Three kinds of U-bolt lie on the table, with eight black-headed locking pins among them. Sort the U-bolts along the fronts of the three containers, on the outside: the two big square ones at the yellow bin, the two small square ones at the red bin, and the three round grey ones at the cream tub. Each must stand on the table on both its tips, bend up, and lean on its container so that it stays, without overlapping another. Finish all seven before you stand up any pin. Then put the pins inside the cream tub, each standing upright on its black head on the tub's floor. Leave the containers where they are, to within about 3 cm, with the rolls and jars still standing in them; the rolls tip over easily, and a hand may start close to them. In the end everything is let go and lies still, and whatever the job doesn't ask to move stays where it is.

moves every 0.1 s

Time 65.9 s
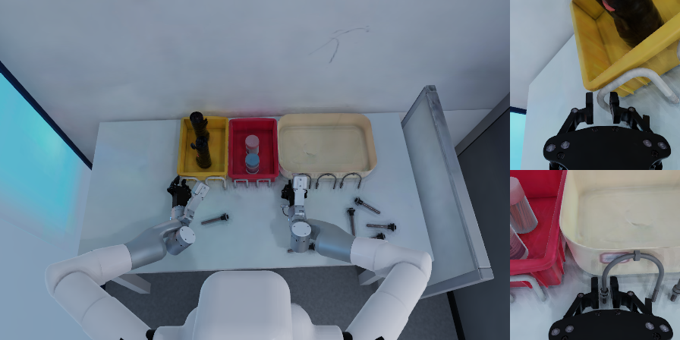C565 R527810384500544590600500500014e591742294 L427804384488534593570569484019e377739287

hold
hold
hold
R500498495 L501499494
R500496490 L502497490
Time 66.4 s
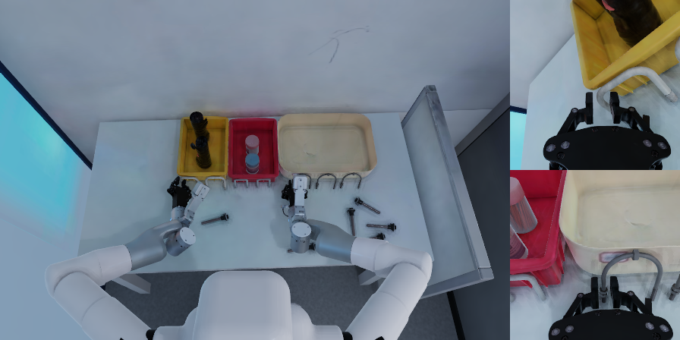C565 R527809383500544590600500500014e592742294 L427803383488533593571569484020e376739287

R499490484 L503492484
R500485482 L502488482
R499473482 L503477481
R499464483 L503467482
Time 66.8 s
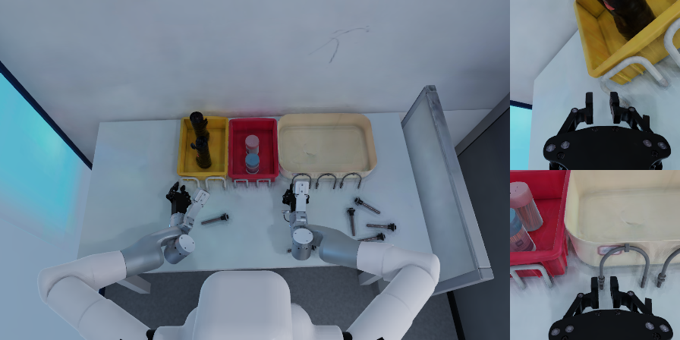C565 R528802376501544590600499500014e595740291 L428797376488534593570569484020e374737283

R498475490 L503474491e492497488
R499490498e504501495 L502489499e497503493
Re501504496
hold
